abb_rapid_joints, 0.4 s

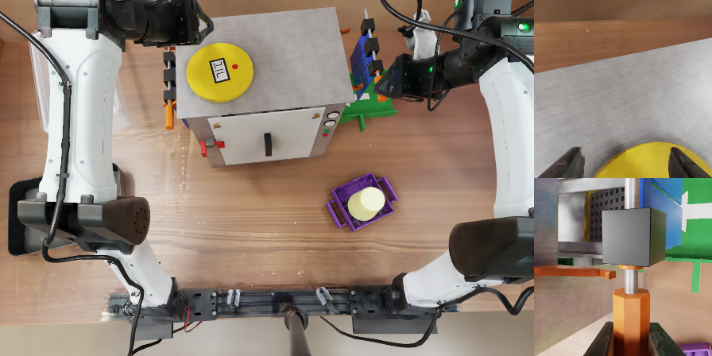R joints -3 104 109 -75 -27 -1, 404 -197 261, 32 43 -84, 11 -90 -42, 15. L joints -6 117 135 -69 24 -4, 491 150 335, 55 -46 -70, -26 -89 38, 44. Camera 64 30 783, 30 0 -96, -2 -100 -1
T_ROB_R: MoveAbsJ [-2.9,103.9,108.9,-75.1,-27.2,-1.2], vmax, fine, tool0;
T_ROB_R: g_MoveTo 15.5;
T_ROB_L: MoveAbsJ [-6.0,116.8,135.3,-69.3,24.2,-4.4], vmax, fine, tool0;
T_ROB_L: g_MoveTo 43.5;

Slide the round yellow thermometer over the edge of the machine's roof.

T_ROB_R: MoveAbsJ [1.6,103.3,107.5,-73.9,-25.3,3.4], vmax, fine, tool0;
T_ROB_R: g_MoveTo 0.0;
T_ROB_L: MoveAbsJ [-6.0,112.7,122.9,-61.3,24.2,-4.3], vmax, fine, tool0;
